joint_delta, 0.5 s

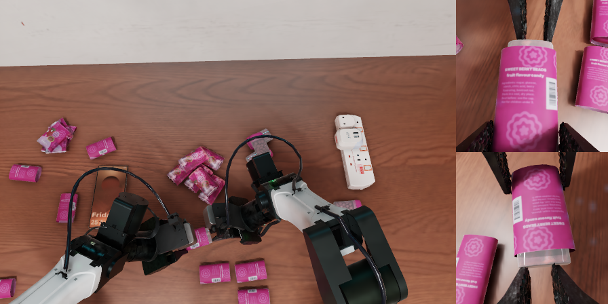R joints 20 107 54 -34 -52 -83, 242 -27 64, -23 75 -62, 97 25 -5, 17. L joints -28 79 32 -14 29 41, 225 55 71, 16 -61 -78, -96 -27 1, 42. Camera 53 -43 920, 42 -2 -91, -3 -100 0

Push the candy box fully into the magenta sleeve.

R504500505498493503501 L500500500500500500495
